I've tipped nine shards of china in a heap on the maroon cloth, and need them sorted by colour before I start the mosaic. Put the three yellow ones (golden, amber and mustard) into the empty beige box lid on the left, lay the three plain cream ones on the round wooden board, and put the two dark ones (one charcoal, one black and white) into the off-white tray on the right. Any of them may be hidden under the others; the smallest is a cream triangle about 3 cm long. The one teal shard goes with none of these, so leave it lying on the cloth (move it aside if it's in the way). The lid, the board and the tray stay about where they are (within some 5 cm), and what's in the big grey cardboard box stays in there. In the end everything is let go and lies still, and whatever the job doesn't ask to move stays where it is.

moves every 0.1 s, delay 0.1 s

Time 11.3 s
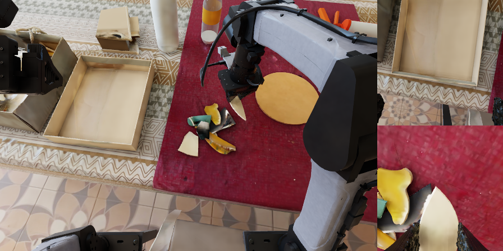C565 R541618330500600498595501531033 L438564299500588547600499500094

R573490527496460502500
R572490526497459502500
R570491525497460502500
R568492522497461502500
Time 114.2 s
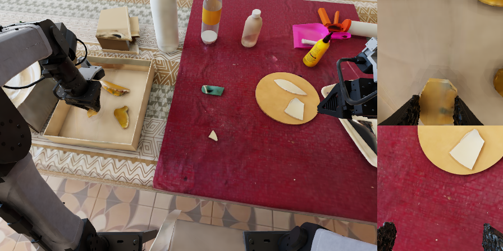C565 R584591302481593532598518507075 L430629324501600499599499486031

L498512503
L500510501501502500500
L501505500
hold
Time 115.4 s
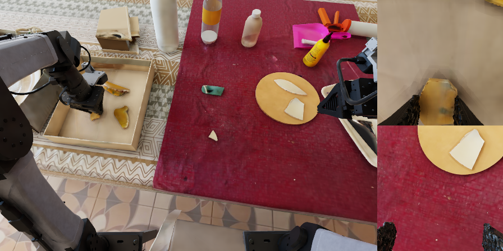C565 R584591302481593532598518507075 L430634324501600500599499485031

R477501503501497495500 L500498498500500500516
R458514505496494493495 L502476496502499498510
R448530504489494493495 L504454495505498495500
R441542503483494491494 L503436495508497494500
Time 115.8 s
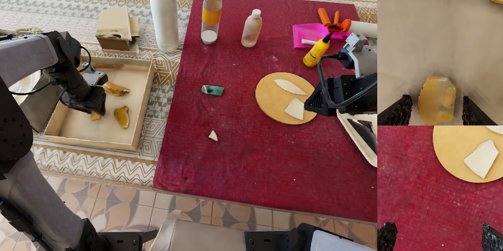C565 R573590304481593531598515516073 L430633323501600499599499484045

R439547502481495489494 L502420497511495493500
R437547505482496487494 L511415491514494492500
R437545507483497485494 L523420479514494489500
R442542504483497484494 L540431469515494488500
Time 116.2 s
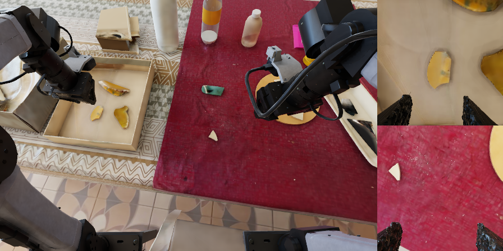C565 R548601305484598514595512530064 L430615323504599511599497487045

R446538503484498483494 L552441465517494488500
R453536507491501487494 L559453459515494488500
R458535511497503491494 L562459460514494488500
R472530508498505493494 L553465464512493488500
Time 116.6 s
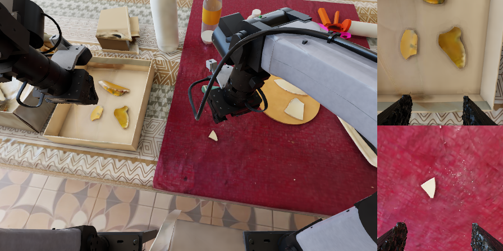C565 R526611307492600501592507538056 L444599311511596525599492489045

R481525508499505494494 L544470470511492489500
R494521503498505493494 L531477478508492491500
R504521497497504492495 L524481484506493493500
R508518496497503492500 L513492494502494495500
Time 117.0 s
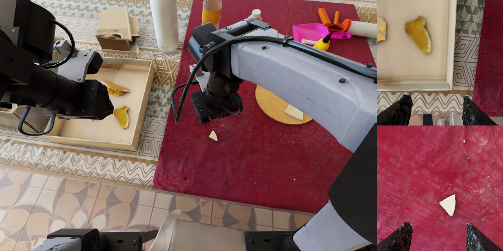C565 R518615309493600501593506536047 L457592301516593534599486491045

R509517496497502492500 L507502500499495497500
R509517495496501492500 L503503501499496498500
R509517494496501492500 L502501502500497499500
R509517494496501492500 L502499503
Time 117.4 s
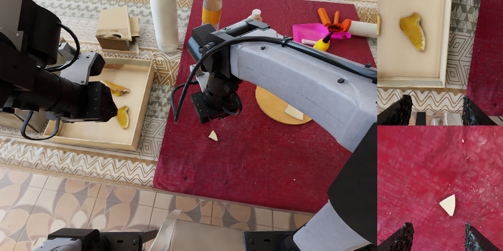C565 R518615309493600501594506535046 L459592300516593533599484495045

R509517494496501492500 L502498503
R509517494496501492500 L502498503
R509517494496501493500 L502498503
R508516495496501494500 L502498503
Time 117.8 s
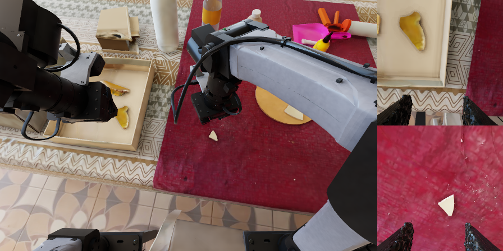C565 R519616309495600501594505535046 L459592300516593533599484495045

R506512495497500495500 L502498503
R505508497498500496500 L502498503
R504507496498500497500 L502498503
R504507496498500497500 L501498503
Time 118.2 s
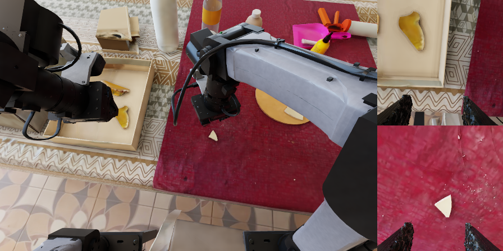C565 R519618309497600500594503534046 L459592300517593533599484496045

R504507496498500497500 L500498503
R504507496498500497500 L500498502
R504507496498500497500 L500498502
R503507496498500497500 L500498502
R503507496498500497500 L500498502
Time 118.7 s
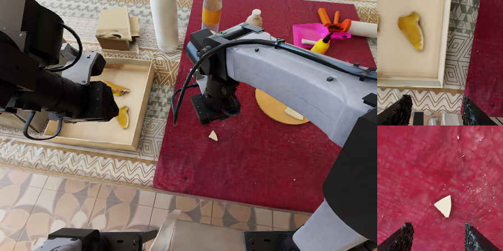C565 R520618309497600500594502534046 L459592300517593533599484496045

R503507496498500498500 L500498502
R503506497 L500498502
R503506497 L500498502
R503505497 L500499501
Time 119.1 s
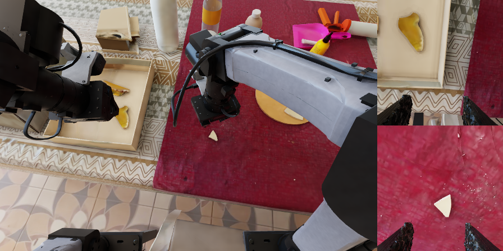C565 R520618308498600500594502535046 L459592300517593534599484496045

R503505497
R503505497
R503505498
R503505498
R502504498
R502504499
R501514500500501500500
R499525502502501500500
R500531500
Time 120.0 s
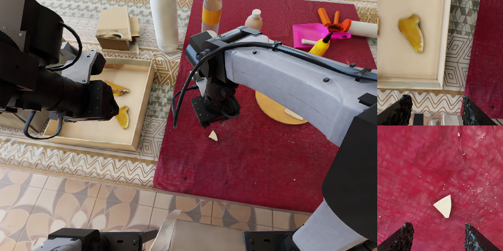C565 R520620308498600500594502534046 L459592301517592534599484496046

R499530500501501500500
R499526500
R500523499
R501518498500500500500
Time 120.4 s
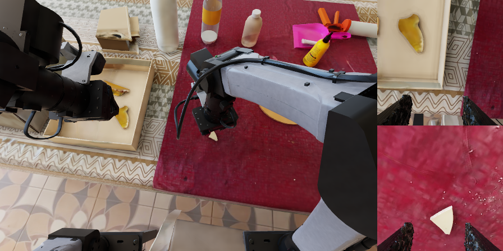C565 R521629306499600499594501534046 L459592301517592534599484496046

R500514499
R500512499
R502512497499500499500
R502509496
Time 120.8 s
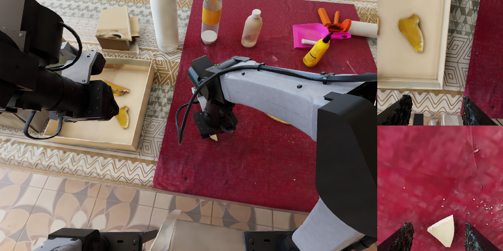C565 R521633306499600500594501534046 L459592301517592534599484496046

R501506498
R501504499
R501503498
R501503498
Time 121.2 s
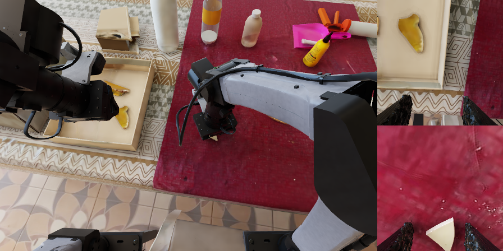C565 R521634305499600499594501534046 L459592301517592534599484496046

R501503498
R501503498
R501503498
R501503498
R501503498
R501503498
R501503498
R501503498
R501503498
R501503498
R501503498
R501502498
R501502498
R501502498
R501502498
R501502498
R501502498
R501502498
R501502498499500500495
R501502498499500500495
R501502498499500500494
R501502498499500500494
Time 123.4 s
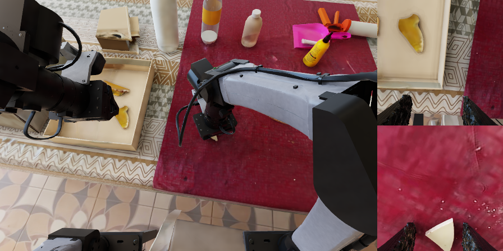C565 R521634305500600500594501534041 L459592301517592534599484496046

R501502498499500500494
R501502498499500500494
R501502498499500500494
R501502498499500500494
